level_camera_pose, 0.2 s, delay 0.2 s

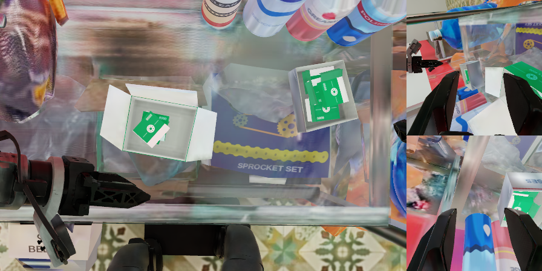R 306 582 25, -6 97 24, -96 1 -27, 43. L -58 575 -63, 86 49 -13, -47 86 18, 43. Camera 699, 5 100 1, 100 -5 0
R576646256494597524404501473043 L485644234586549487453586518043

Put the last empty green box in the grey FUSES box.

R578646256495597524404501473042 L485644234586549487453586518042
